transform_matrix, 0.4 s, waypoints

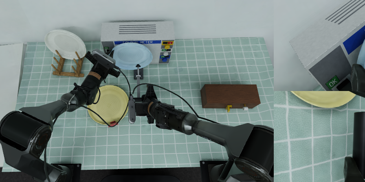R 277 -20 98, 54 26 -80, 83 0 56, 18. L 452 112 177, 92 -33 -22, -40 -80 -45, 3. Camera 3 -5 858, 38 2 -92, 0 -100 -2
right matrix: -0.145 0.831 0.536 0.277 0.967 0.003 0.256 -0.020 0.211 0.556 -0.804 0.098; gripper: 0.018
left matrix: 0.024 -0.397 0.917 0.452 -0.504 -0.797 -0.332 0.112 0.864 -0.454 -0.219 0.177; gripper: 0.003

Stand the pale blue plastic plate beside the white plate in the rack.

right matrix: -0.137 0.851 0.506 0.271 0.968 0.005 0.253 -0.020 0.212 0.525 -0.824 0.080; gripper: 0.000
left matrix: 0.009 -0.407 0.913 0.443 -0.502 -0.792 -0.348 0.163 0.865 -0.455 -0.211 0.201; gripper: 0.000
